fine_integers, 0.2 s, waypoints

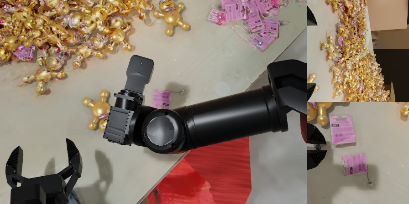R 487 15 35, 25 -16 -96, -57 -82 -1, 10. L 478 223 140, 96 -16 -24, -16 -99 -1, 94. Camera 211 74 920, 33 -11 -94, -33 -94 0
48714,1519,3528,28931,-8984,4376,990,47848,22281,13966,23890,-2012,18769,9440

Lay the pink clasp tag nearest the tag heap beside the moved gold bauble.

48588,1604,2647,28929,-8946,4366,0,47848,22281,13966,23890,-2012,18769,9440
